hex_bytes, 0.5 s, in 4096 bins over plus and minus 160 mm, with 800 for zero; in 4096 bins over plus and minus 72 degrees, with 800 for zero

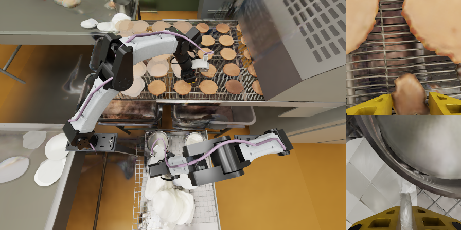R -49 770 22, -23 94 25, 65 -4 75, 8. L 104 537 417, 44 90 -8, -6 -5 -100, 31. Camera 926, 0 93 36, 100 0 0

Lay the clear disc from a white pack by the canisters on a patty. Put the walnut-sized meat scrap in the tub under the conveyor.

9308DD1E78B27F7632FFF3318043739717AC514FFF
